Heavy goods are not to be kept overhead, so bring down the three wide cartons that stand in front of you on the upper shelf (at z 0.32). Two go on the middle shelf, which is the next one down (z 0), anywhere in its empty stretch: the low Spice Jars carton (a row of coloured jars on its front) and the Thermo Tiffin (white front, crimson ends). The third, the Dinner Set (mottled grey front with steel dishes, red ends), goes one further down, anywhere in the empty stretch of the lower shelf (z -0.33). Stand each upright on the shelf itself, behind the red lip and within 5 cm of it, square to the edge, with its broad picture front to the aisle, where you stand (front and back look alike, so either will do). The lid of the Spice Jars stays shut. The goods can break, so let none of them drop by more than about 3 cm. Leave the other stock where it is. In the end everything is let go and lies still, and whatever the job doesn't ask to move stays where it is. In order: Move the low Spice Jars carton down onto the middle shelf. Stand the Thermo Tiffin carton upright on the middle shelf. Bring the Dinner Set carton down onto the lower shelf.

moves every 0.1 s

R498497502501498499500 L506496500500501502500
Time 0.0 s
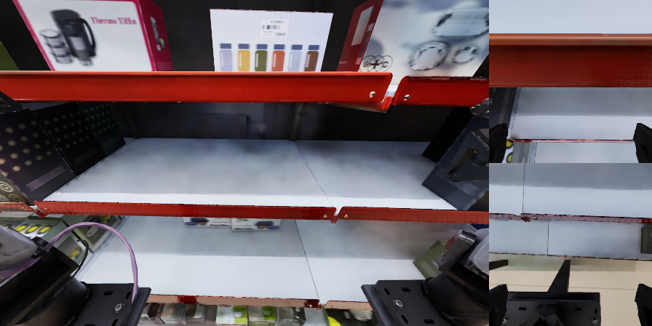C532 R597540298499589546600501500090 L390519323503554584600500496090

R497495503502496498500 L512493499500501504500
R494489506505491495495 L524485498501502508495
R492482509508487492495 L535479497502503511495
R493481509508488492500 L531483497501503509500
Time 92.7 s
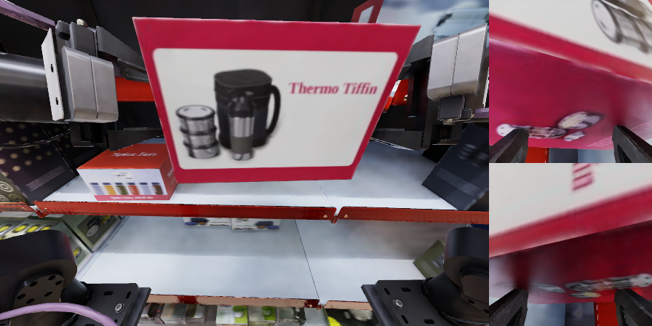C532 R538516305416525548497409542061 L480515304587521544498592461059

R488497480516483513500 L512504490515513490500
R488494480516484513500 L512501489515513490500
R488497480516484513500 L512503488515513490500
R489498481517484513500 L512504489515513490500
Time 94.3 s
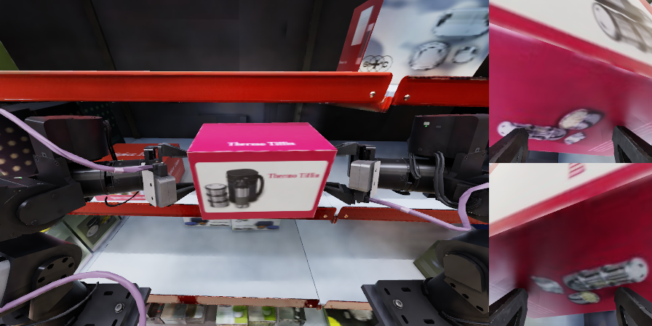C532 R538549318409518538499408539061 L482549319592515537499593463059

R495478514523483506500 L519474520523515493500
R495481515521483506500 L520476521522514494500
R496481518521484506500 L521475523522514494500
R495477520521485505500 L522473525522513494500
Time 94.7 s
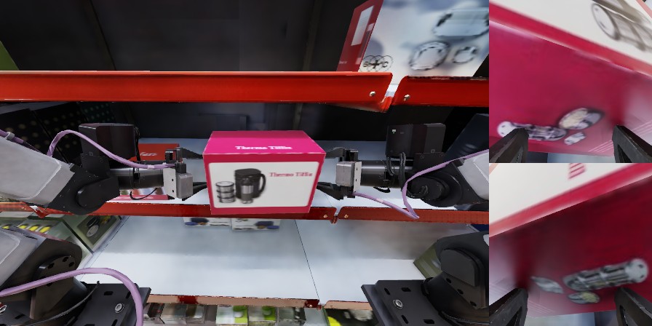C532 R541557329409519538499410543061 L484556329592518535498591459059

R495478522520487504500 L522476526520512495500
R495480520518490503500 L523479525518510496500
R494483517515492503500 L523483522516509497500
R492484511514493502500 L523484520515507498500
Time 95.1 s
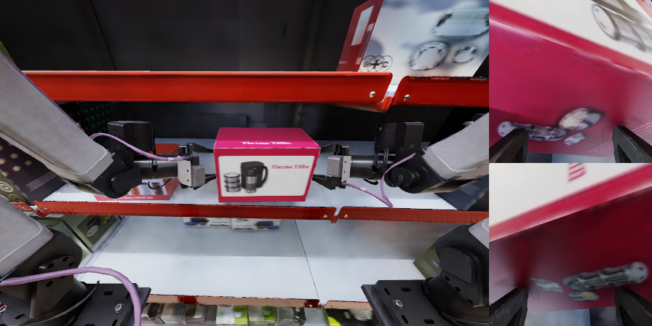C532 R544560340411519542500409541061 L487558340591518537498592460059

R491485509514495502500 L524484519516506498500
R489487506515496501500 L522487513516504498500
R488491503516497501500 L521491507516503497500
R487494499516498501500 L519494501516502497500
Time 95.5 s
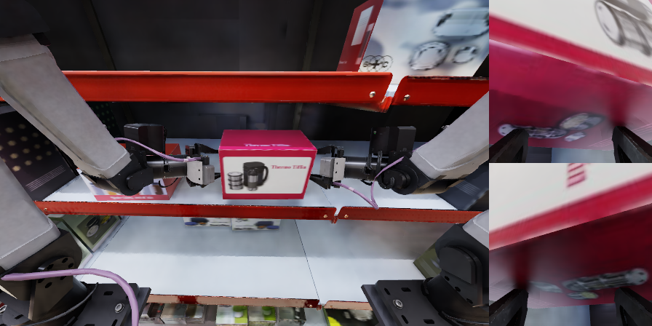C532 R546564345416521550500408539061 L489563347588520543497592462059

R485496495516498501500 L518496499516501497500
R484501489512496501500 L516501495513502497500
R484503488510495501500 L515504493511503498500
R488502489506495501500 L511505493507503498500
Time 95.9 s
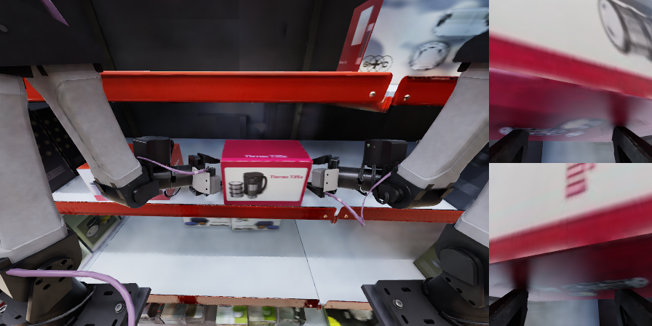C532 R546572346421524556500408539061 L489571348584523549497592462059

R491500490504495502500 L508503494505503499500
R493504489500495501500 L506508493501503500500
R493504489500495501500 L506508492500503501500
R497505491498497500500 L502509495499501501500
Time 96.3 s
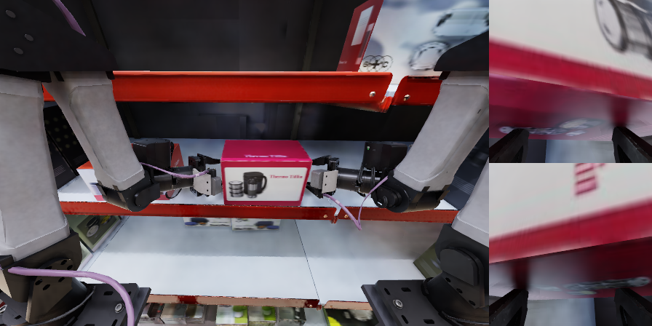C532 R546572347422523558500407537061 L489571349583521551498593464059

R500506493497499499500 L498510497498500502500
R503506495497500499500 L495511499498498502500
R503507495496500499500 L495511499498498502500
R505506495497500499500 L493511499498498502500
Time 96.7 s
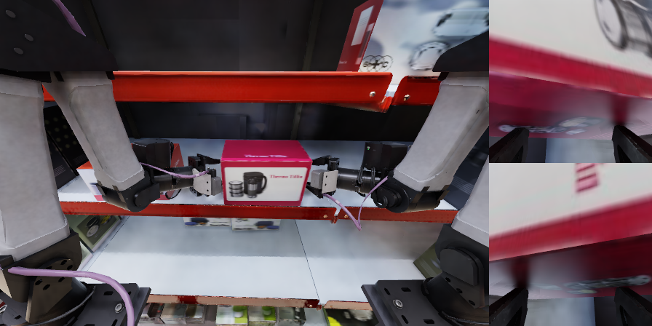C532 R546572347422523558500407537061 L488571349583522552498593464059

R508505496497501499500 L492510499498499502500
R509504497 L491509499498499502500
R510503497 L489509500
R508502496 L490508498
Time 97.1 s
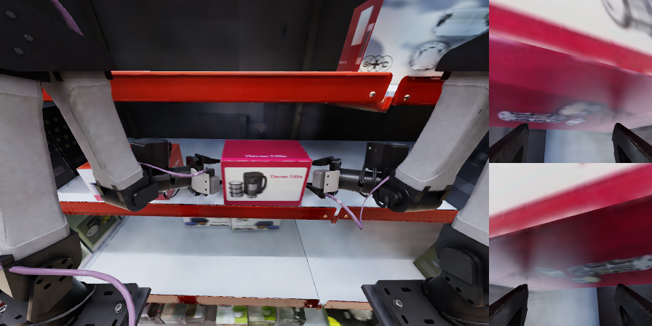C532 R548573347423524559501408539061 L487572350582522553499593463059

R505500495 L493507497
R502500494 L497506496
R500499494 L498505495
R500499495 L498505496
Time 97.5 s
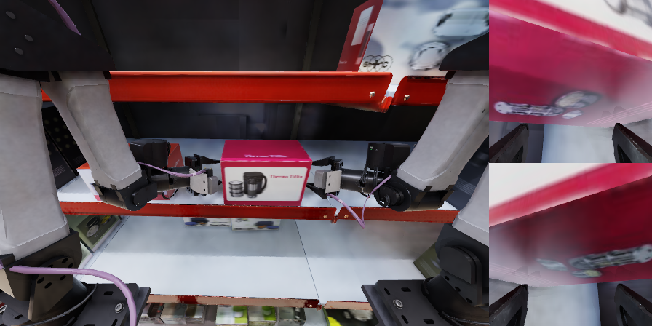C532 R549573347423525559501408540061 L485572350582523553498593462059

R500499495 L498504496
R500499495 L498504496
R500499496 L499504497
R500501497 L499503498
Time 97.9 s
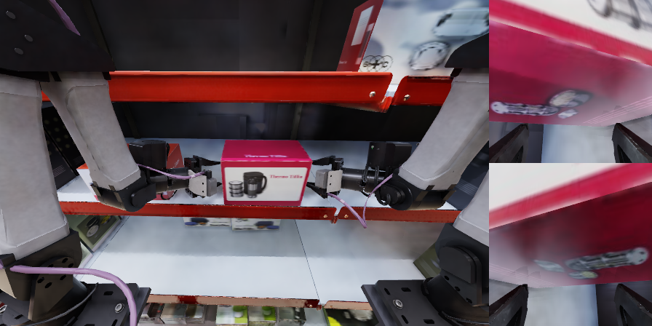C532 R549573347422524558500408539061 L485573349582524552497593462059

R500502497 L500502500
R500502498
R500502498
hold
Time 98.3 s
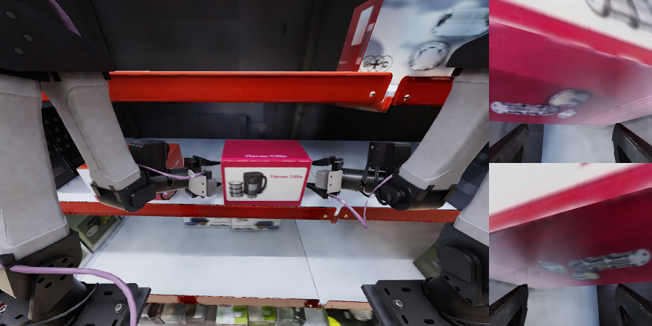C532 R549573346422525558500408539061 L485573349582524552497593463059

hold
hold
hold
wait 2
R502494495499502500500 L501500501497498500500
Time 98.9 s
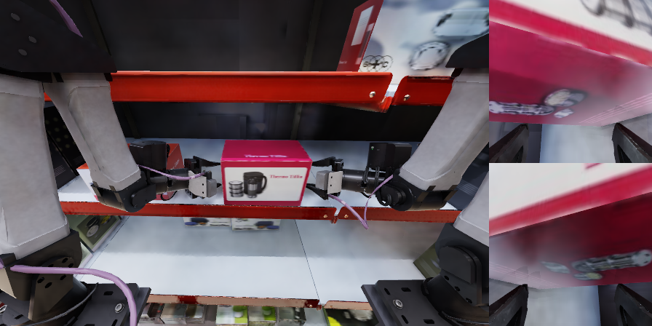C532 R549573346422525557500408540061 L485574349582524552497592462059

R504488489498504499500 L502502501494498500500
R508478481496505498500 L502502501492497500516
R512474477494507498500 L503498503492497500516
R514480475490508497500 L504494504494497500509
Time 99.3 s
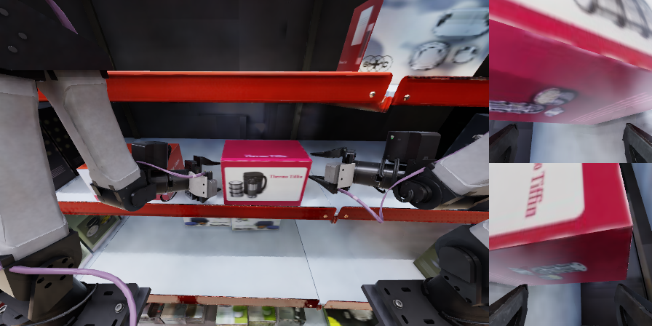C532 R551560341424521562500405532061 L485575349581528552496590456074

R519491473486508497500 L504492505495497499512
R523500472483508497500 L504493504495497499511
R526501472484507498500 L504493504496498499506
R516503478486503499500 L503492504497498499500
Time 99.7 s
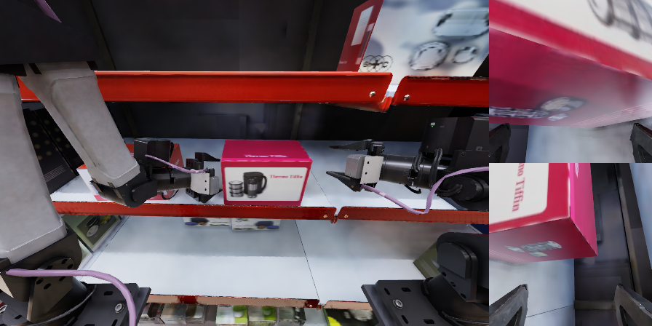C532 R559553334432523569502406534061 L486574349580530551497588453085

R513494478489502500500 L505492505
R512487477492502501500 L508492505
R516476473497503501500 L510492506501498499500
R511477478 L508491507
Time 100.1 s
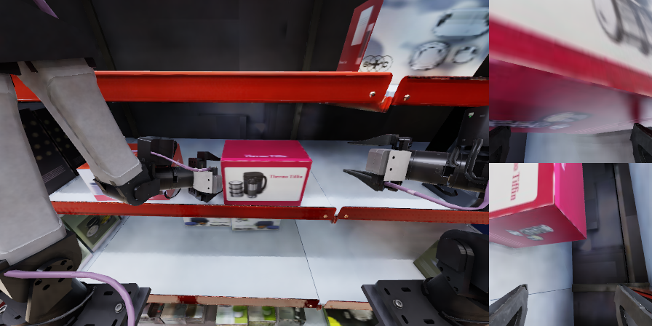C532 R566547328437525574503406534061 L488574349580531551497588452086

R505477476497501501500 L510491506501498498500
R502477474496501502500 L514489505502500497500
R503466471500504501500 L519488503502502497500
R502472477 L518488503503503497500
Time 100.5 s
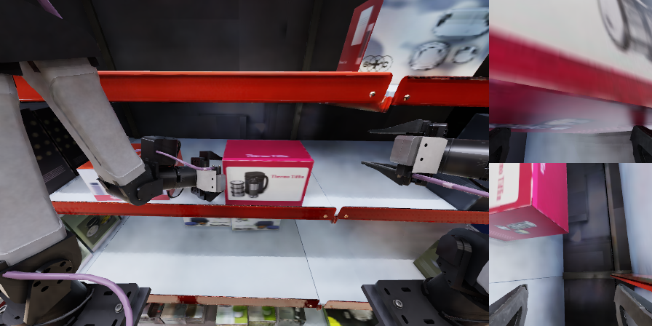C532 R569539323442524578504405532061 L489574349579531552497587451086

R497473478499503502500 L523488502502503496500
R496471478499504502500 L527489502502502496500
R497460477501506501500 L532489502502502496500
R498466482501505501500 L527489502502502496500
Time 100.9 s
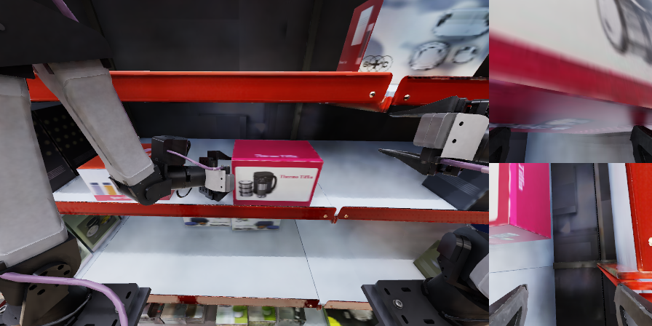C532 R570527317450522584505404528061 L496574349580531551497587452086

R497468485500504501500 L528490502502501497500
R498469489499505502500 L532492502501501497500
R500459490500507502500 L539492502501501497500
R501468493500505502500 L532493502501502497500
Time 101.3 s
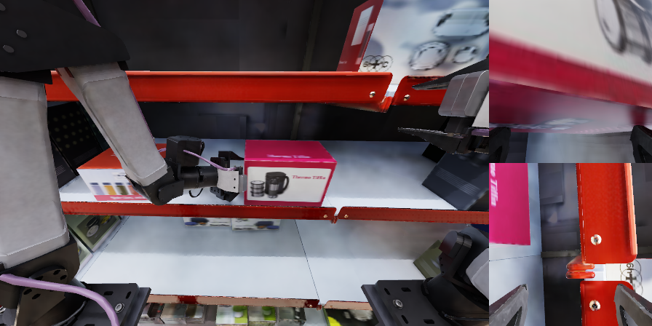C532 R571515314458520588505403524061 L505574349581530550497588452086

R505470498499505502500 L531493501500501497500
R508471502498504502500 L532494501
R511463504500506501500 L539494500499501497500
R508469502500504501500 L533494499499502497500
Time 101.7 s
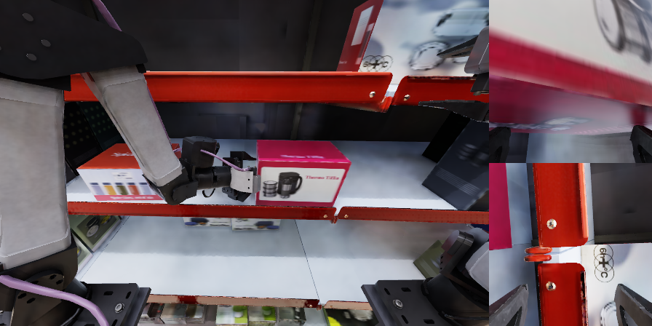C532 R575505315465520592507403524061 L514574348582530549497588453086

R513472504501504501505 L532495499
R517473507500504501505 L533496499
R523469511500504501500 L539497499
R515476508501502501500 L533497498
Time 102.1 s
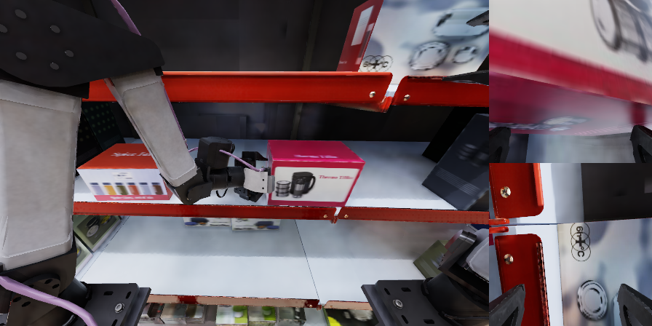C532 R583496318472520594508403523065 L523574348582529549497588453086

R518477509501502500500 L532497497
R523477511502504499500 L533497498
R531471514503505499500 L539497498499501499500
R526477512502503499500 L534496496
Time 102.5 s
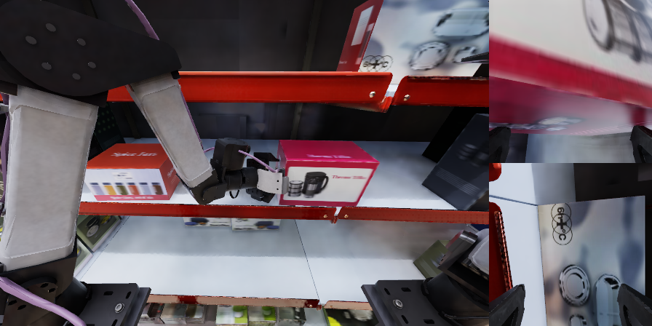C532 R589491321476519595507403521065 L530575348582529549497588453086

R528479512502503499500 L534496496
R529479513503503499500 L534497496
R534477515504504498500 L540497496
R527481512503503498500 L534496495499502499500
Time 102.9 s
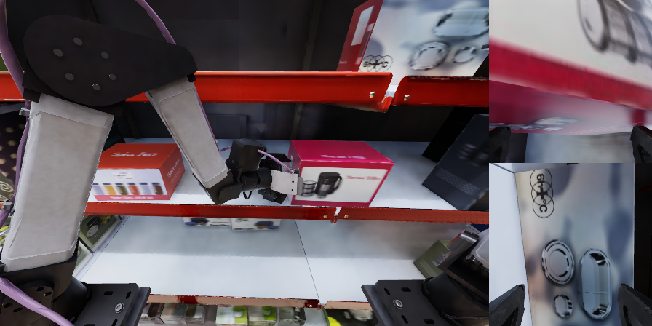C532 R600486326481518596508402520065 L540575347582530549496588453086

R530481512504503498500 L534495495
R533482512504503497500 L534496495
R539482514504503497500 L540497495
R531484512504502498500 L534496494
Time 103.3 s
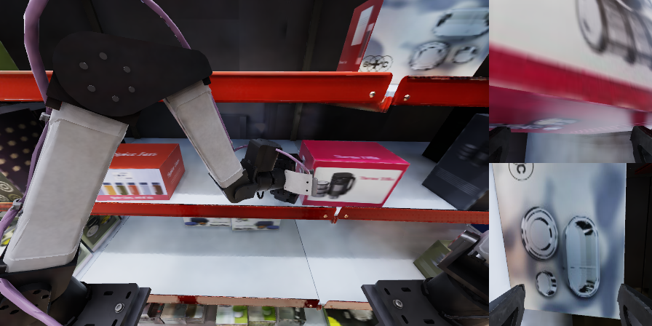C532 R612483330485516598507402517065 L549575347582530548496588453086

R531486512504501498500 L534496493
R532487511505501497500 L534497494
R537485512506502496500 L540497495499501499500
R530486510505501496500 L534496493
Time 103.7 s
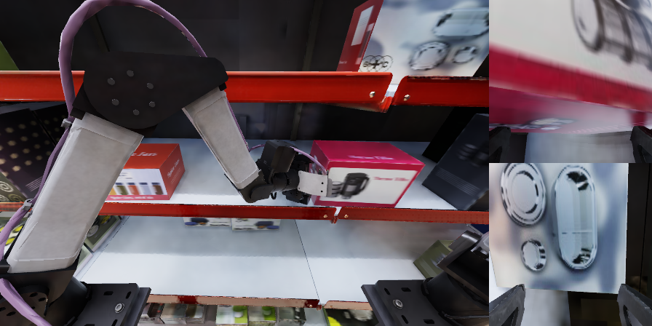C532 R622483333487514598508401515065 L557576347582530548495588453086

R531488510505501496500 L532495493
R530489509506500495500 L529494494
R531490509506500495500 L530493496500502498500
R527492508505500496500 L527493494500502498500
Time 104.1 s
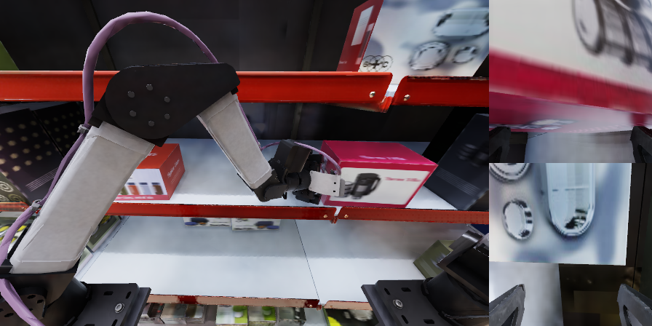C532 R634483336489510599504401511065 L565575347582530548495588453086

R522493507504500497500 L517492496500501497500
R518494505504500498500 L509491499
R515495504504499498500 L505489500501500497500
R512497503503499499500 L505489501501500497500
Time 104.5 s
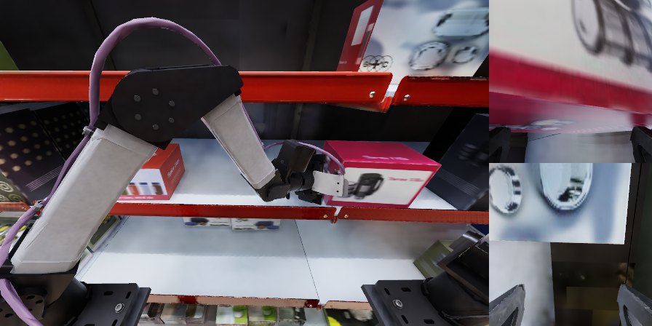C532 R639482338490507599501400507065 L566575347582530548495588453086

R508499503 L502490501
R505500502 L499491501
R503500501 L497491500500500498500
R503501501 L495492498
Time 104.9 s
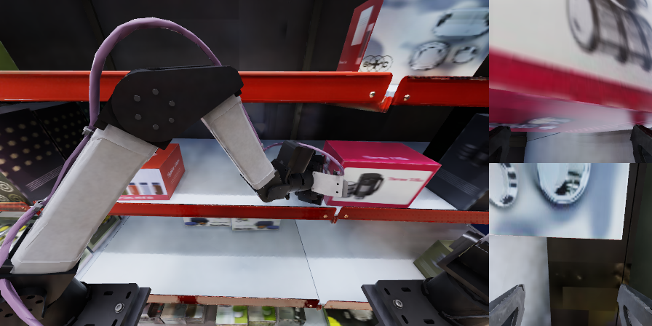C532 R640481338489506599499400506065 L566576346582531548494588453086

R503501501 L493491499
R503502501 L495487500
R503502501 L497486501
L499486500
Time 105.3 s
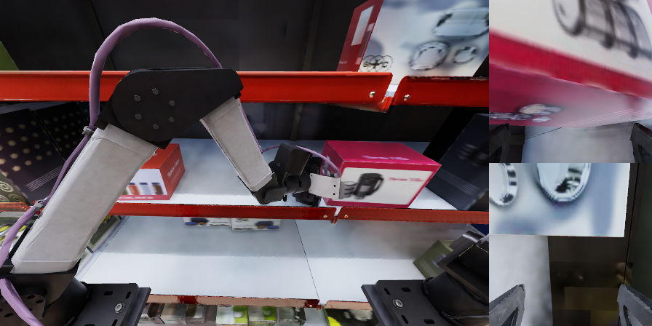C532 R641481338489506599501400506065 L564577346582531548495588453086

L500486500
L500486500
L500486500
L500486500
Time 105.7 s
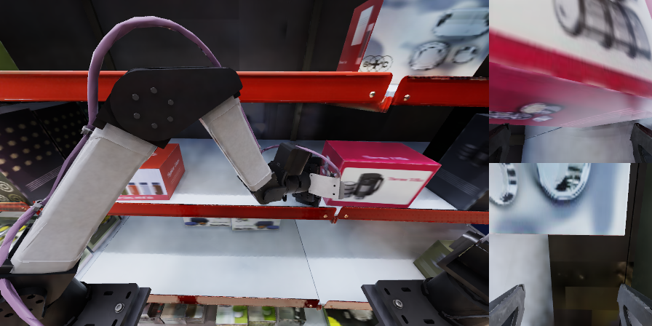C532 R641482338489506599502400506065 L564577346583531547495588453086

L500487501
L501490501
L500495501
hold
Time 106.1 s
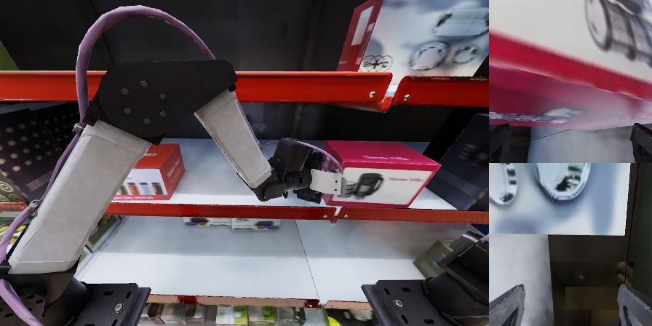C532 R641482338489506599502400506065 L565573346583529548496588453086

hold
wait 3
R501499510500499499500 L492498500
R502500520500498497500 L485495498499500501500
R501500531501496497500 L476487490499500503500
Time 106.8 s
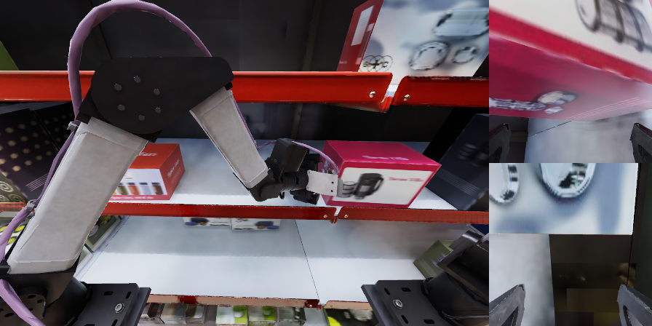C532 R642483341487506599502400507065 L561574346582531548495588452086

R498498539501495496500 L473477484499499503500
R498494534502496495500 L477475483
R499493531502496495505 L483475477501499502494
R499494530502496496505 L486481472501498503494
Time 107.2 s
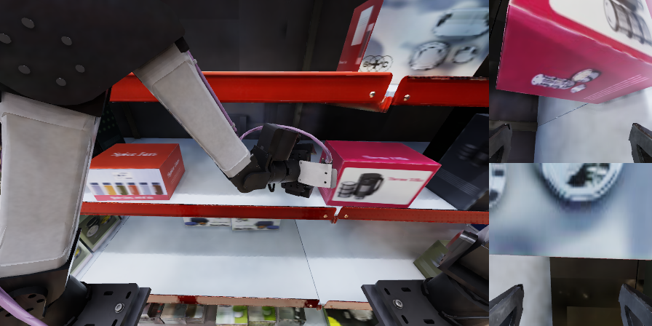C532 R641485352479507598500400507068 L553564341582531549495588452082

R497497532501494497500 L485485465500497505500
R498497524501496498500 L491490473500498504500
R497498520501497498500 L489486478501497504500
R495498518501497498500 L486484479501496504500
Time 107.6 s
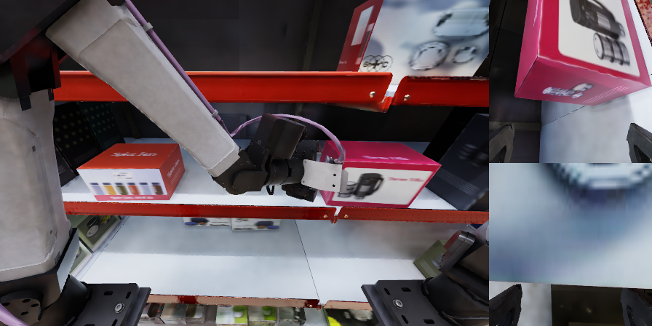C532 R640487360473507596500400507070 L550558331581533548493588453080

R492498521501495498500 L481481475501495505500
R494498517501497499500 L487484480501496503500
R492499512500496499500 L487481481502497502493
R487498508500495499500 L483483483502496503493
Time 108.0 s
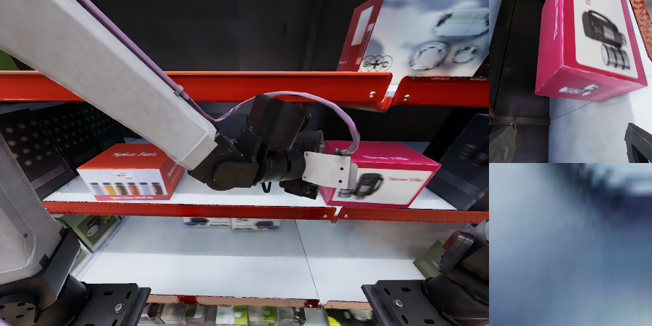C532 R639488364468507594501400508070 L545549324580532550493589455075

R483498508499494499500 L478481481502496505500
R484499507499494500500 L484483486502497503500
R481497506499493500500 L485480486502498502500
R474496508499491499500 L482483488501497503500
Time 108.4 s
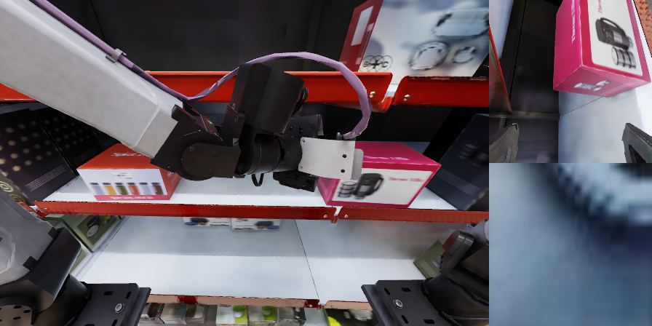C532 R637488365466508594501400509070 L540539319580530552495590457074

R467495509499489499500 L478480486502497504500
R468494507500489499500 L483483490502497503500
R466494507500489499500 L483481491502498503493
R465493507500490499500 L482483493502498504493
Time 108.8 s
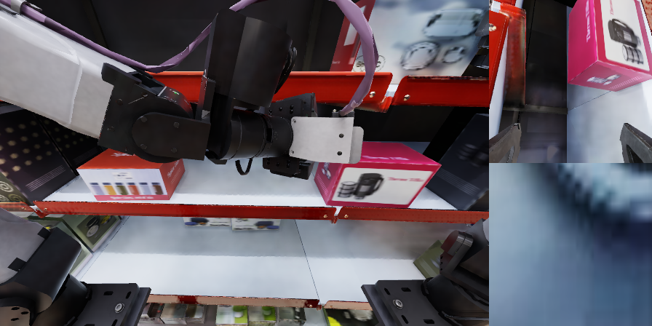C532 R633489368462510592502401511070 L535531316580527554497591459071

R461492509500489499500 L479476492502498503500
R464492507500490499500 L484478494502499502500
R463492506500490499500 L485474496503499501500
R462492504500490499500 L485471499503500502500
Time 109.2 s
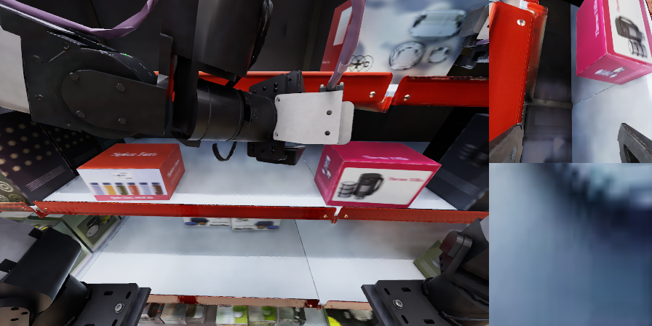C532 R626489371457511590502401513070 L528524314579527555497591459067

R458492504500490499500 L481464499504500501500
R462492502500491499500 L486468499504500500500
R460491500500490499500 L485467503504500500493
R459490498500490500500 L485471506503501502493
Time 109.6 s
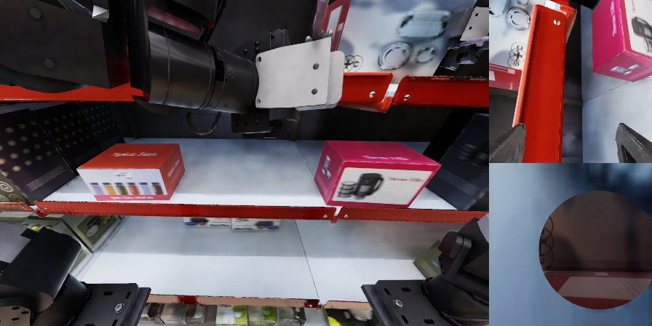C532 R619490374453513587502401515070 L521512314579524556500592461062

R455490497500490500500 L482466508503501503500
R458489495500491500500 L487470505503502501500
R457488493500490500500 L488470507504503501500
R457488492500490500500 L489473511503504503500
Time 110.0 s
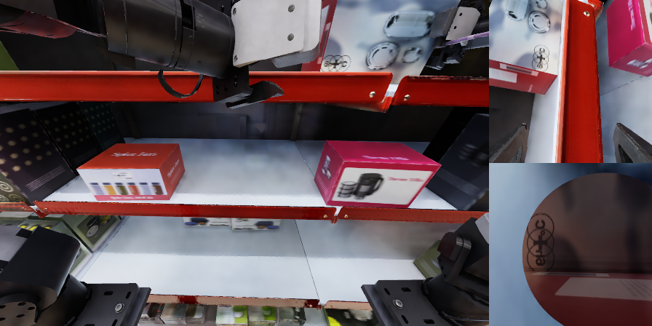C532 R612490376448514584501401517070 L515502318579521557502593463060

R454489492500490501500 L487469516503504504500
R459489492500491501500 L492473510503504502500
R457489489499490501500 L494478513503506503500
R457490488498489501500 L496483519502506504500
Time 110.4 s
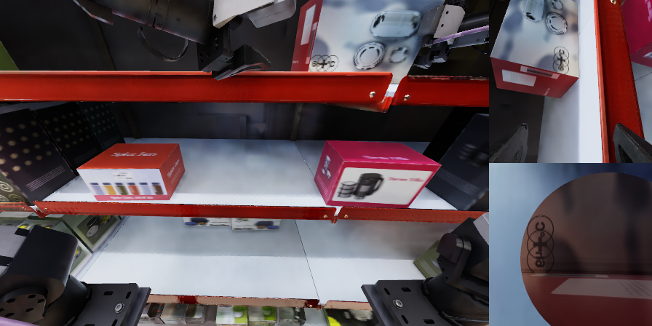C532 R604490376444515582501402519070 L510493324579520558502594465060

R453491488498488501500 L493478528502506504500
R459489488499489501500 L500482519502506503500
R457489486498489501500 L502489520502507503500
R458489485497489502500 L502494525501508504500
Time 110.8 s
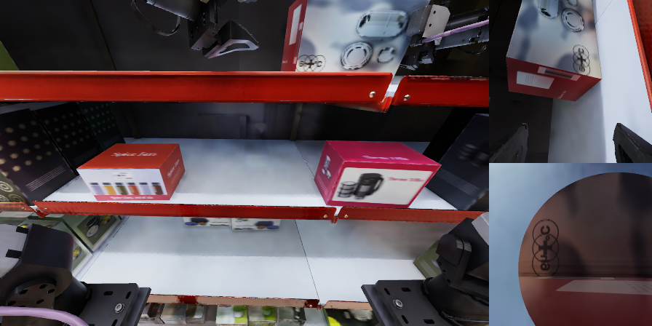C532 R596491377439517578501403522070 L507487333580520557501594466060

R454488484496487502500 L499493536501507504500
R459488484497488502500 L502493527501506503500
R458488484497488503500 L503495524501507502500
R458489484497488503500 L501497526501507502500
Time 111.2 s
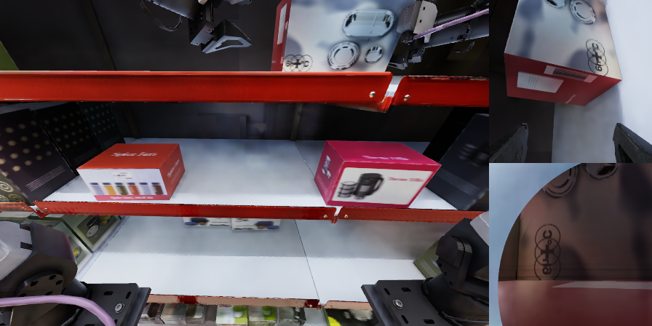C532 R588491376434519573501404526070 L504485343580521555499594465060

R456489484496488503500 L497497534501506502500
R461488484497489503500 L500499526501505502500
R463488484497489503500 L504501518500506502500
R466489485497490503500 L505501513501506502500
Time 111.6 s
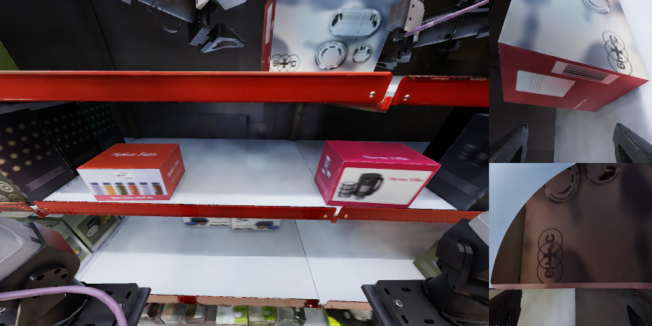C532 R581491375429521568500404529070 L502485351581522554498593464060

R465488485498490503500 L502499515501505501500
R473491488498492503500 L503501512501504502500
R484492490499494502500 L505502507501503502500
R492494492499496502500 L507501504501503501500
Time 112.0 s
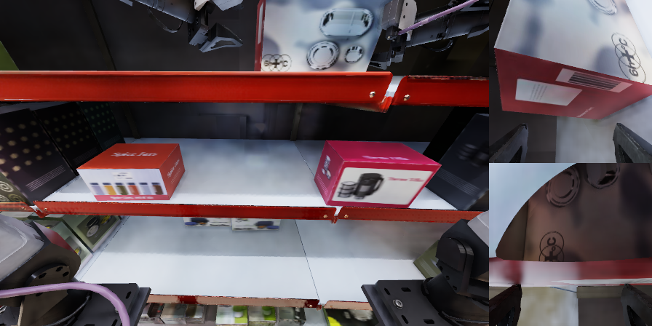C532 R576491375427521564500405532070 L501484355582522553498593465060

R493494492500496501500 L506501503
R495494493499496502500 L506501504
R498494493499497502500 L506501504
R501495494499497502500 L505500504
